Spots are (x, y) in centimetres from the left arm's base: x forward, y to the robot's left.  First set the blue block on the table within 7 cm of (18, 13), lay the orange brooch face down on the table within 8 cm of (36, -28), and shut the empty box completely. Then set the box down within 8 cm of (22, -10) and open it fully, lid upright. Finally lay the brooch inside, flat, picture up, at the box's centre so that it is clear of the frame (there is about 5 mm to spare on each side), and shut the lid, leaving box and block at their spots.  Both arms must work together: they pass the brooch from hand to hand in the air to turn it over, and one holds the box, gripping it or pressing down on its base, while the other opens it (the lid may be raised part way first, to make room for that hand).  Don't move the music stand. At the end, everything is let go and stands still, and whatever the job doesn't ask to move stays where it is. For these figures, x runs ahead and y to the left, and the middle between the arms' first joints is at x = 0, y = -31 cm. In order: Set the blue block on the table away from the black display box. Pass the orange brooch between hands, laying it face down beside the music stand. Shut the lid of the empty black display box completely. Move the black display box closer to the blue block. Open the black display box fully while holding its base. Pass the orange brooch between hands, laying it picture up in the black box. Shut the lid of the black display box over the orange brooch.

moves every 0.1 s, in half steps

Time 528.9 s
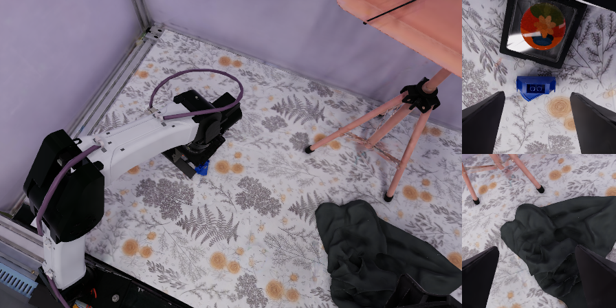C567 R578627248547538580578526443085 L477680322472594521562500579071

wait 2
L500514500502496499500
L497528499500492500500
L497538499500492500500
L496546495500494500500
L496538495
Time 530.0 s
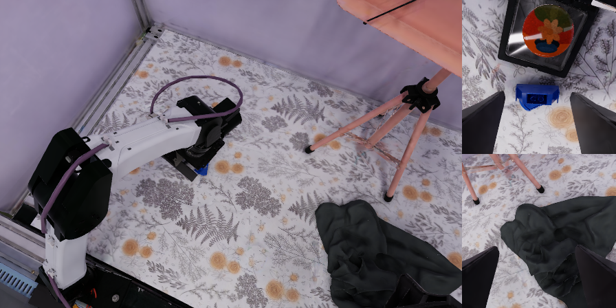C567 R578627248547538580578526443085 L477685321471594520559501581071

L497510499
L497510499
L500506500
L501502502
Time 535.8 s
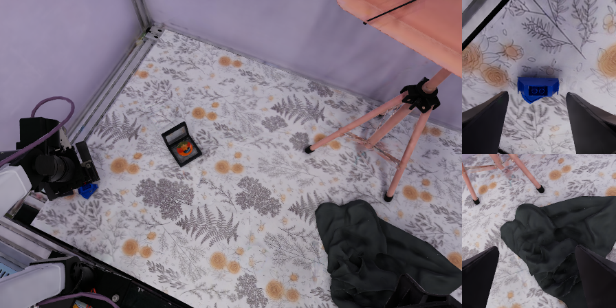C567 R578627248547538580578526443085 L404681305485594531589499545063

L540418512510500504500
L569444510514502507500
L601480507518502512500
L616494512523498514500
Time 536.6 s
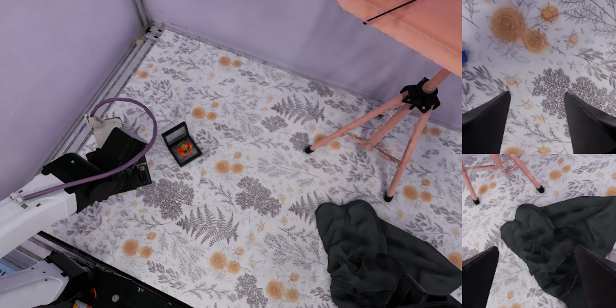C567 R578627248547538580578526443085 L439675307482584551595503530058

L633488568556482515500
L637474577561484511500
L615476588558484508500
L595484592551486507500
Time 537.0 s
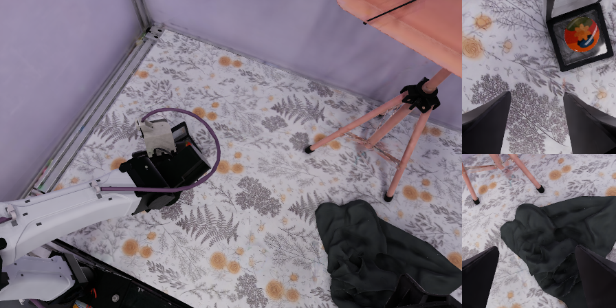C567 R578627248547538580578526443085 L460676314476571567595504530057

L557494604539486505500
L534500612532490504500
L516498600525492502500
L503496590519494503500
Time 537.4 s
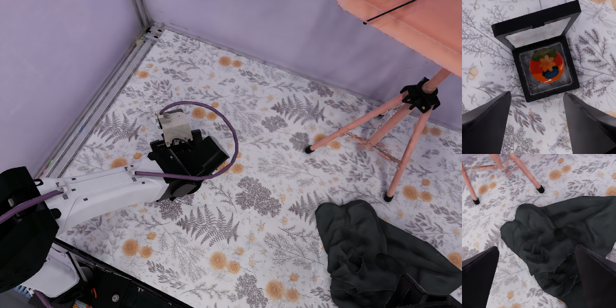C567 R578627248547538580578526443085 L466679325474564572594501533057

L500490563515496505500
L503486544513498505500
L504486531511498506500
L502488525509498507500
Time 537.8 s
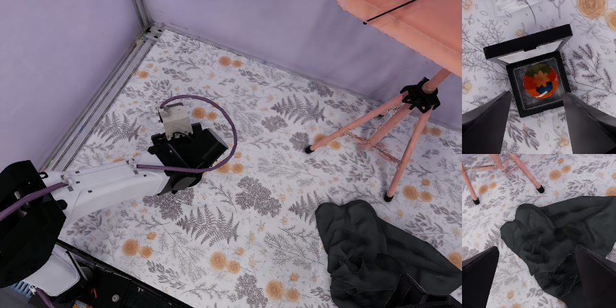C567 R578627248547538580578526443085 L466679329474563574594499533057

L499490524509496507500
L499492522509496507500
L497492519507496506500
L497494512506498504500
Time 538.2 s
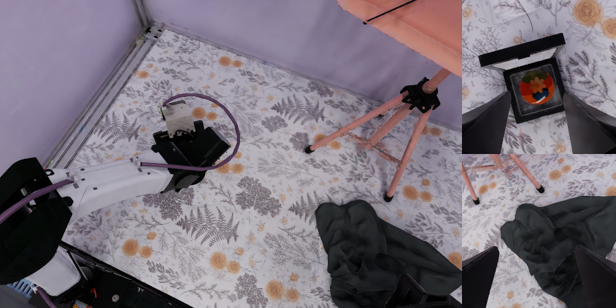C567 R578627248547538580578526443085 L467679331473560575594500534057

L497494508
L497496503
hold
hold
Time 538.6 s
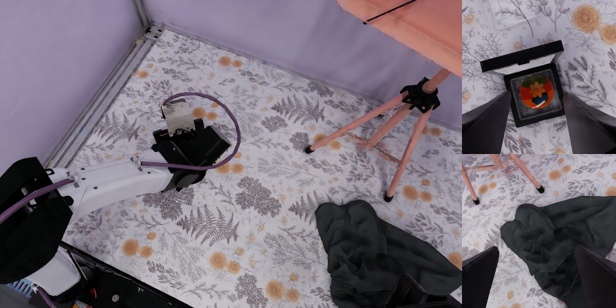C567 R578627248547538580578526443085 L466678332472558576594500535057

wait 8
L496512506
L492522512
L494534511
L495548504
L500546496
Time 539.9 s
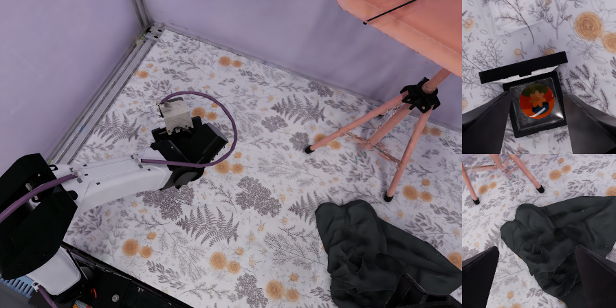C567 R578627248547538580578526443085 L465680335471558576593499536057

L501534493
L503518497
L505514496
L502514495
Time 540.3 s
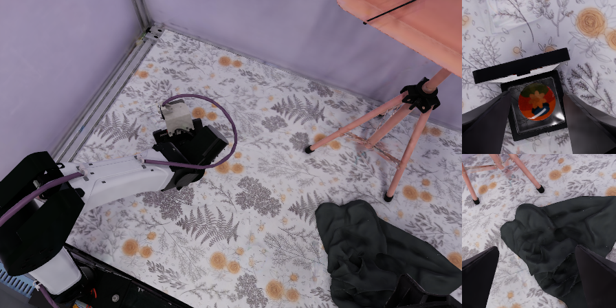C567 R578627248547538580578526443085 L465682335471557577593499536057

L501514493
L501516493
L501514493
L502510495
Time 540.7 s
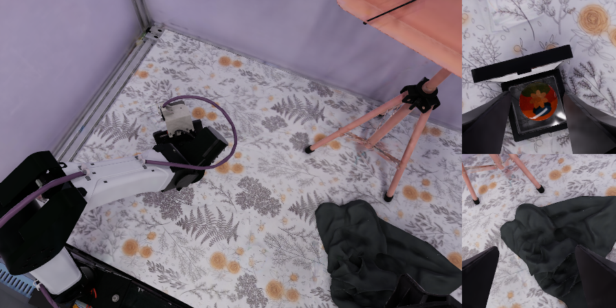C567 R578628248547538580578526443085 L465683334471558576594500535057

L503506497
hold
hold
hold
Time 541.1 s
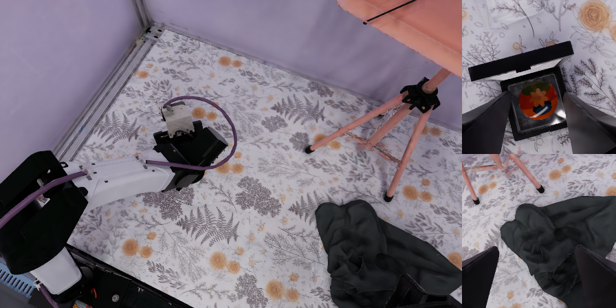C567 R578628248547538580578526443085 L465684334472559576594500535057

hold
L500498500502498499476
L500498500502498499476
L500498500502498499482
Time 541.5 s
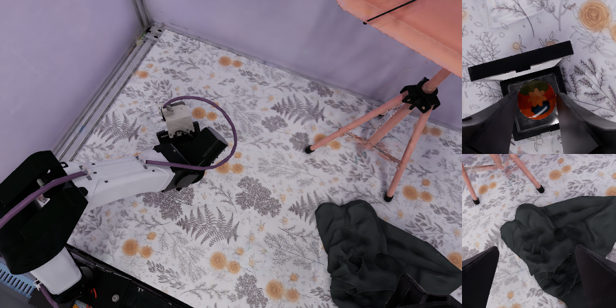C567 R578628248547538580578526443085 L465684334472559576594500535042

L500498500502498499492
L500498500502498499492
L498498501500498500492
R487502510505498507500 L498476501
R474504520509496511500 L498452501
R444508543517490525494 L509420492492498491490
R421510564526486537494 L520390485483494479490
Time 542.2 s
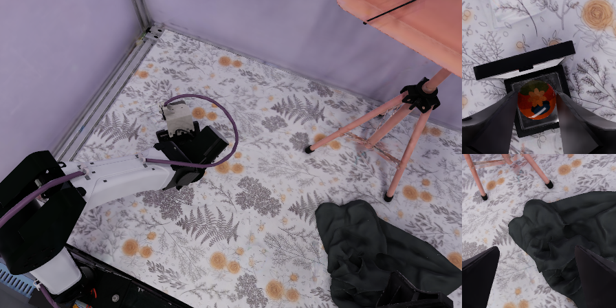C567 R575629249543539582578530445084 L465683333470560574594503535042

R408508580535486546491 L540384470465490458490
R403502589541488552495 L550394453451488445490
R403494593545490555493 L546424433435486438490
R402484596548490558500 L541450417424486439490
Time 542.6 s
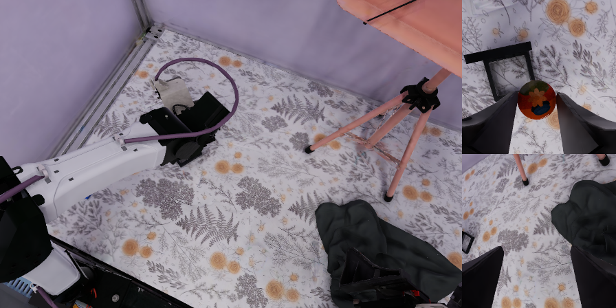C567 R559635260525538589575551458075 L474666333483575564591487539042

R402474596551490559493 L544454408419486437490
R403468593553490558495 L554450408420488434490
R406464590553490558493 L561448407419488432490
R408452585555490557500 L563450408417488433490
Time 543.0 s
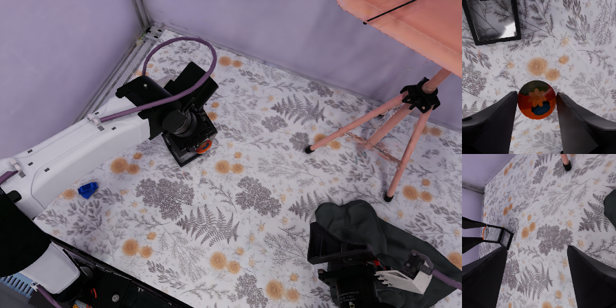C567 R542641275508530595560575471067 L482658323509594533581474553042

R412448580554490555494 L566450409415488432490
R415446575553490554500 L571446411417488431490
R416444573551490550495 L572438413418488428490
R417444570551490548500 L575428416420488428490
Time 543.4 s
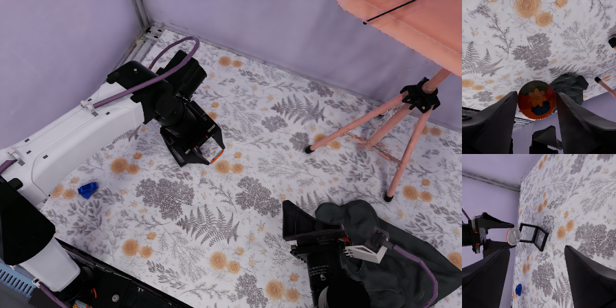C567 R529644286497517598543589486061 L490653315536593502568472568042

R418444567547494543500 L572424424425488430490
R419438565544496538500 L566430429427490435490
R426426562539500531500 L550444444439492448490
R434414560537502526500 L541446459453494457490
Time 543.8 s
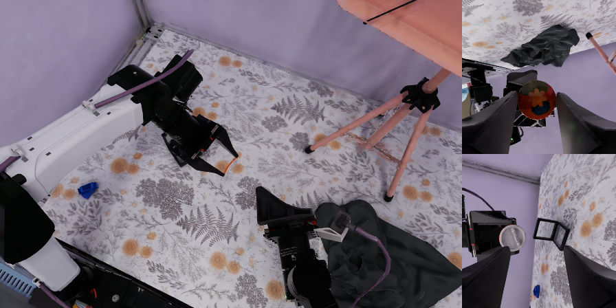C567 R516647294491508599532595495061 L497647306558579480558478579042

R455420547530504520500 L529454477471496467490
R467436536523506514500 L518462486479496476490
R483452522517506510500 L511468489486498482490
R491458515514504507500 L508470492489500485490
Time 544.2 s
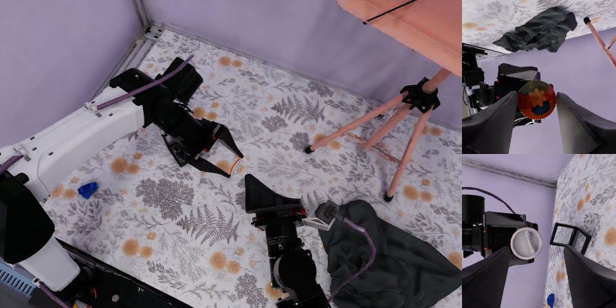C567 R511643299492501600528596501061 L500645305563573476555480581042

R496460510511504506500 L505474491490500487490
R496460510511504506500 L503474492491500489490
R496460510511502506500 L501478493492500491490
R496460510511502506500 L501482493494500492490
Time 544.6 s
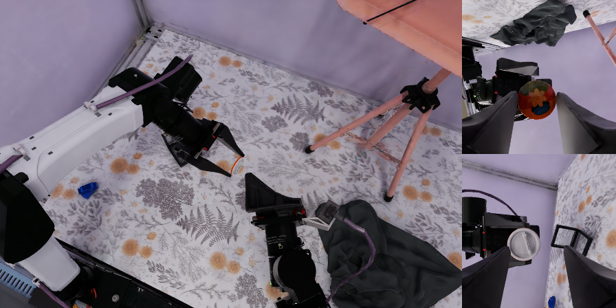C567 R511642299493500600528596502061 L500643305566570474553480582042

R495466509511502506500 L500486494498500494490
R495478504506500504500 L500490496
R496492502 L499492498
L499492498
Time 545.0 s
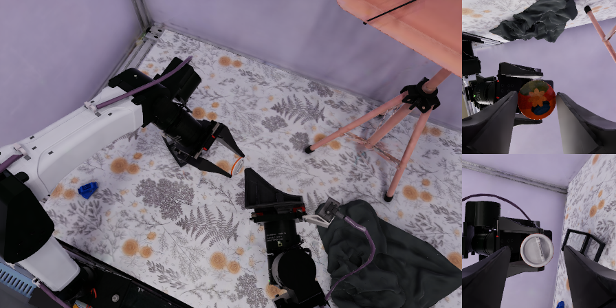C567 R511638300494495600525597506061 L500643304567569472553482583042

L500492500
L500494500
L500496500
hold
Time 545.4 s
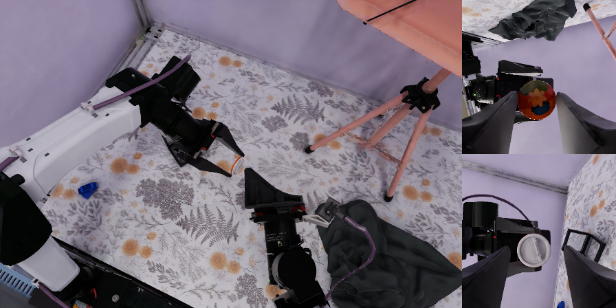C567 R511638300494495600525597506061 L500641304568568473553480583042

R500504500
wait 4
R484500509500500500500
R468496518503500501500
R461498525
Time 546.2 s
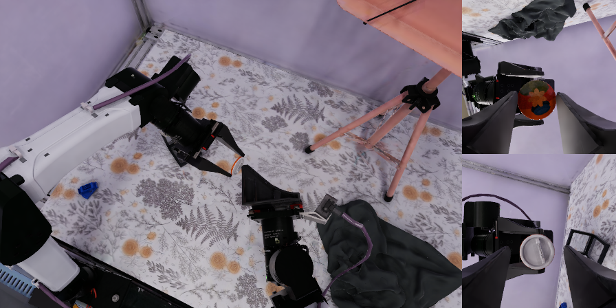C567 R508637302493494600525597507061 L500641304568568473553480582042

R458508524
R478510516
R494504507
hold
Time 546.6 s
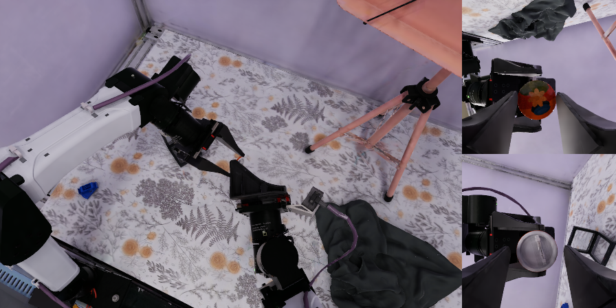C567 R504638305492495600525597507061 L500641304568568473553480582042

R504498500
hold
hold
hold
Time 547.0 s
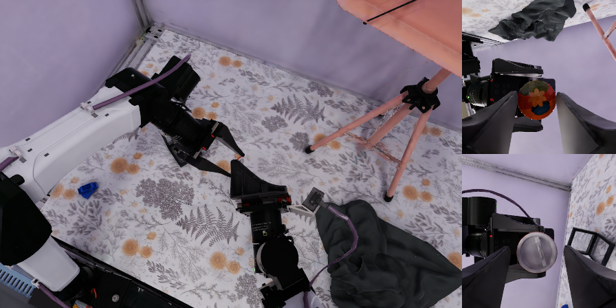C567 R504638305493495600525597507061 L500641304568569473553480582042

hold
hold
hold
R499498498500500500473
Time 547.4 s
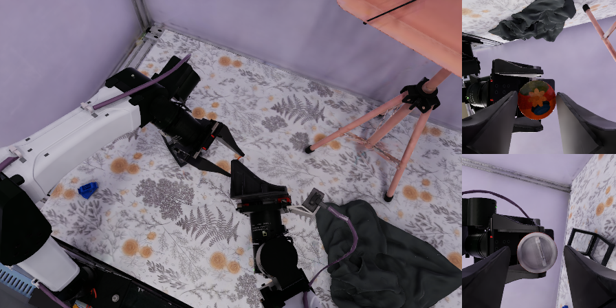C567 R504638305494495600525597507057 L500642304568569473553480582042

R499498498500500500473
R499498498500500500480
R499498498500500500491
R499498498500500500491
R499498498500500500491
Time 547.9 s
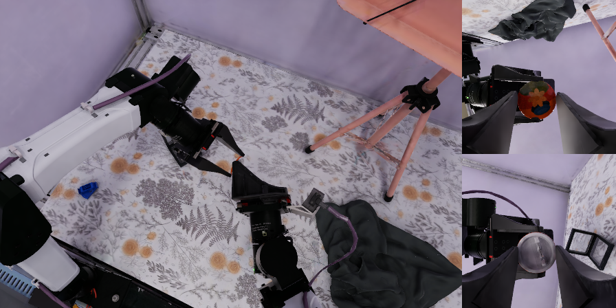C567 R504638305494495600525597506042 L500642304568569473553480582042

L500500500500500500519
L500500500500500500519
L500500500498500501516
hold
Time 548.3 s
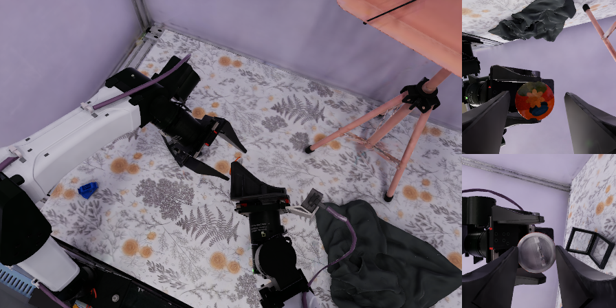C567 R504638304493495600525597506042 L500642304568569473553480582059

R503498501
R503498501
R503498501
R521498489498500496490 L479504513
R540498477495500493490 L462510527
R541522485481500471490 L434516545511506506500
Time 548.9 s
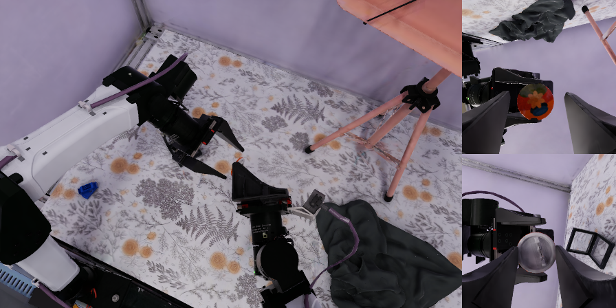C567 R506637303494495600526596506042 L498642306568569474552480583059

R535552496466500449490 L416522557526514511500
R518588516449498430490 L425524549547526519500
R506614526437496418490 L435528532564536527500
R505620528430496412490 L446530521574542532500
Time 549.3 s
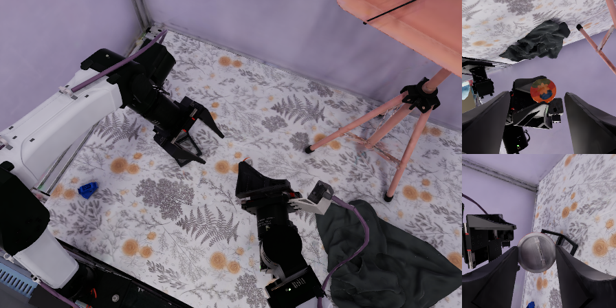C567 R508641306497513599550586491042 L487645314561578484559469574059

R511628526429498408490 L448526520580544536500
R515648520423500405490 L448514522586546535500
R523664514419502402490 L449506524593548535500
R528666505419502400490 L449508528595546534500
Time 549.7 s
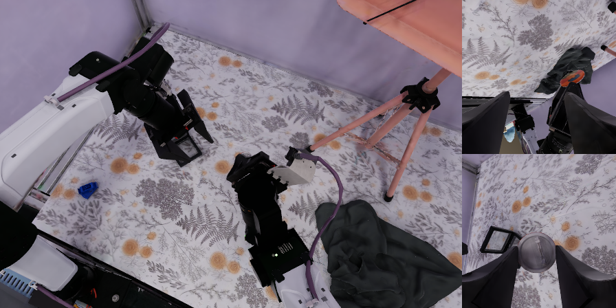C567 R508653313507539592578556471042 L480647315546589504577458548059

R528652499421502401490 L450514536595546536500
R534646492433502413490 L453514544595544536500
R536644487443504426490 L457510553597544535500
R537640476459504448490 L460506558599544534505
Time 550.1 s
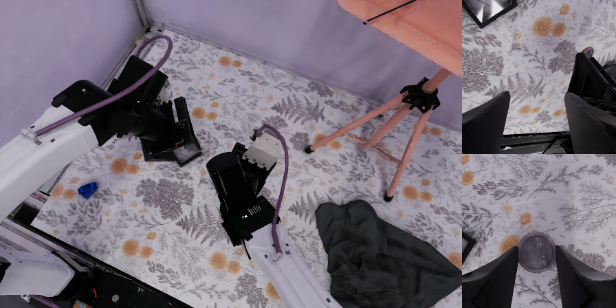C567 R508670316523557579591516462042 L472651315536589529590459514060

R536626476470504465490 L461498562601544533505
R526594480483504479490 L463492566601542533505
R520570485489504485490 L468486568603542533500
R519554488493504488490 L474484572599540530500
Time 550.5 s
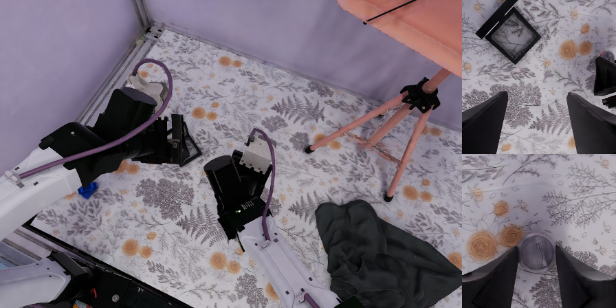C567 R510680315528561574592506461042 L465656318532578554595474481064

R516548487493502490490 L480484576595536529500
R516544487494502492490 L499494590581530522500
R515542485494502492490 L514504600568522517500
R515542485493504490490 L524504594551514509500
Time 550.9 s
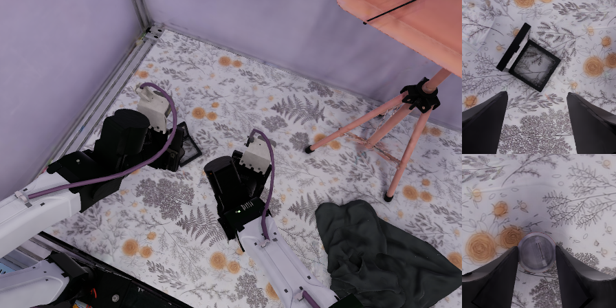C567 R510681315528560575592506461042 L462660323534564569592491462064

R515540485493504490490 L524506583536508504500
R513538486494502492490 L517494560527504502500
R510530487493502494490 L508482544523500499500
R506514493 L503478533519500499500
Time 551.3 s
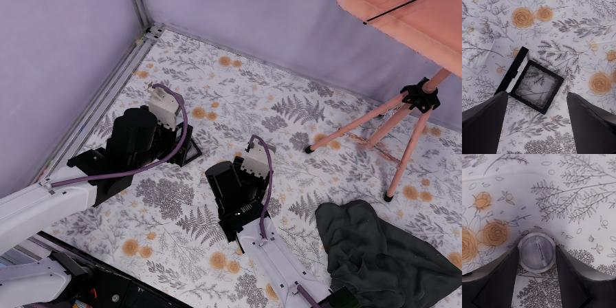C567 R512686313531562572591501460042 L465664330536559573590497457064

L499482529514498498500
R499494503 L498488525513498499500
R499494503 L497490523511498500500
R499494503 L498492520509498501500
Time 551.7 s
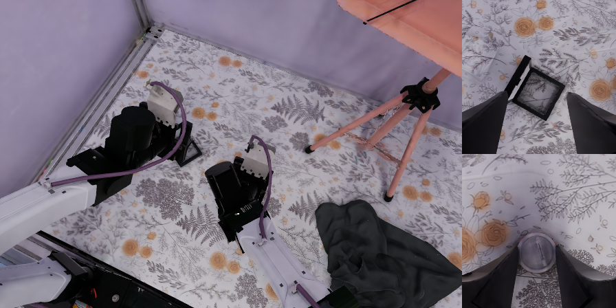C567 R512686313532562572591501459042 L466662332537555575590498457064

R499494503 L498498512507498501500
R499494503 L499500507
R499494503
R499494503
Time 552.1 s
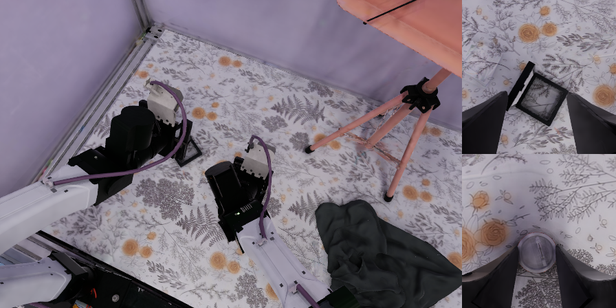C567 R513686313532562572591500459042 L465661334536553577591499458064

R497494503
R497496503 L501504497
R497496503 L501504497
L501504497
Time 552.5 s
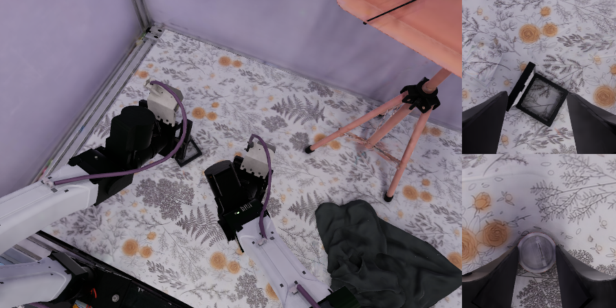C567 R512686313532562572591500459042 L465661334536553577591500458064

L501502497
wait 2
R500500500503500501517 L501502497498500501471
R500500500503500501517 L501502497498500501471
R500500500503500501515 L501502497498500501478
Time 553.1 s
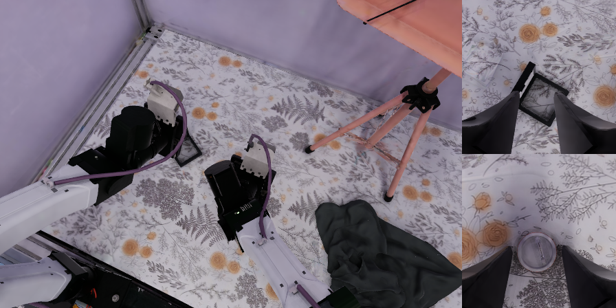C567 R512686313532562572591500459057 L465661334536553577591500458037

hold
hold
hold
hold
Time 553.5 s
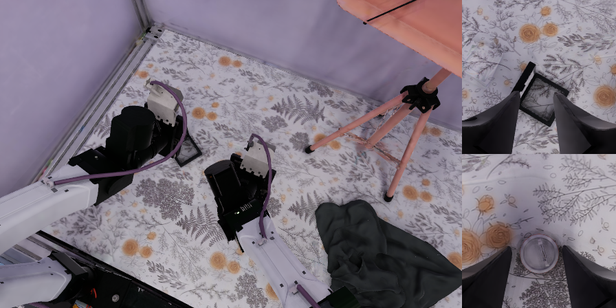C567 R512685314531561573591502459058 L465662334536553577591500458036

R502480495 L492500508500484500495
R504456494 L485496515502468499495
R502428490499494498500 L476492530506440498487
R502400488500488500500 L473484540509420496490
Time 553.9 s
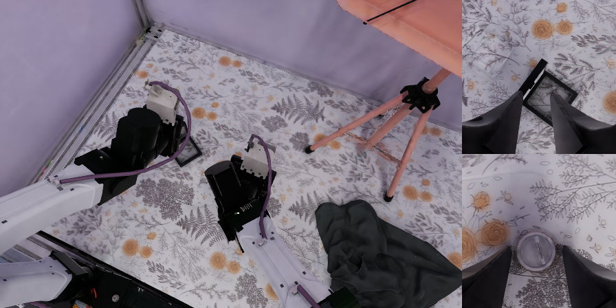C567 R513686313532562572591500459058 L463664335526554580595502468030

R499396481508466503500 L467472551513404495484
R496408471514446507500 L458468555517394495490
R496440454515422509508 L447468550517390495487
R490462456517408510508 L440474543516390497493
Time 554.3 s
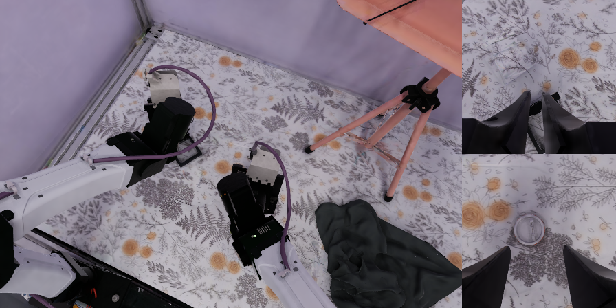C567 R514676305515561578598502480062 L461661345485550585599501516009

R482464467523398512509 L441486529515402500488
R472454470528392514500 L442498518512414502493
R461444469533386516506 L452526499509440505500
R457436464536384518500 L461548490507460506500
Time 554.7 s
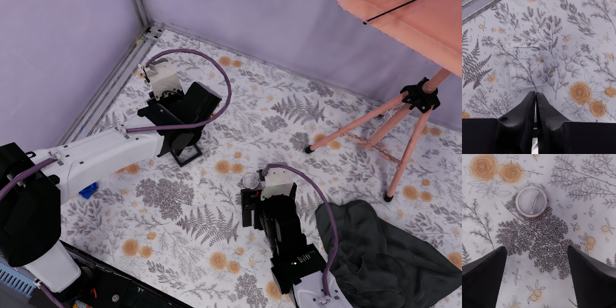C567 R516678297478558578597508521070 L457663350456547576586499551000

R456438458537382517507 L468552485505476507500
R457442449536380518505 L476548489505486507500
R456448438536380518507 L483530490504490505500
R459450428536378518500 L488512497506494504500
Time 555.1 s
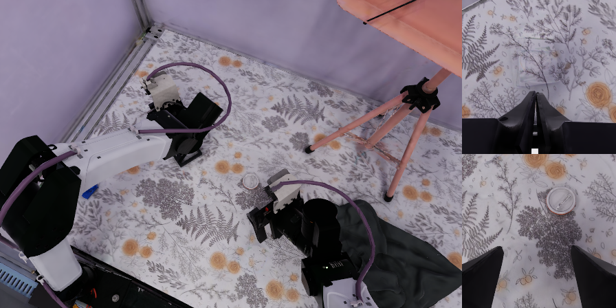C567 R515674292440547565577510563077 L454671348450547573583501556000

R463456422533384516506 L500500489508494503500
R468464418526388515500 L509498479508496503500
R471468426521402515500 L516500465506496504500
R475470437518412516500 L520504455502496506500
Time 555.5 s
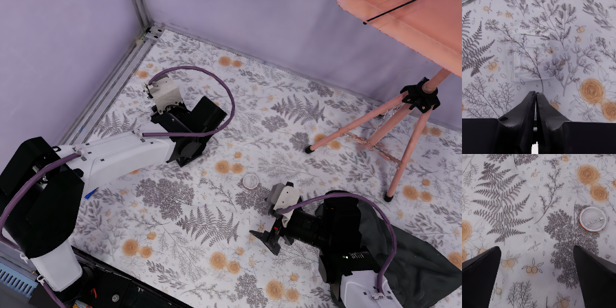C567 R513670285416539538541502591081 L458671347451546574583497556000

R481484439509430516500 L519508447500496506500
R484492442503444516500 L517510443499494509500
R488490451498460516500 L518510445501494508500
R488486462498474516500 L519510447503494507500
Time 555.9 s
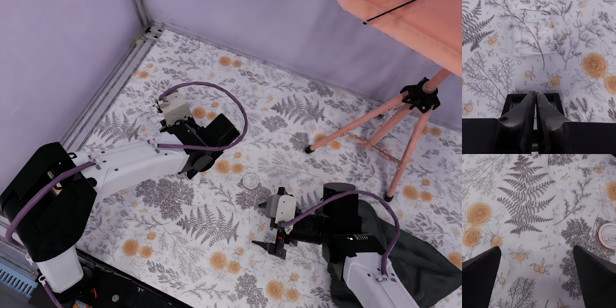C567 R512671280409538519520498598081 L463674339451547574583498556000

R491480473496482517500 L518512451503494507500
R492478482496488517500 L515516454505494507500
R492478486495490515500 L515520459505494507500
R493476490495492515500 L513524460505496507500
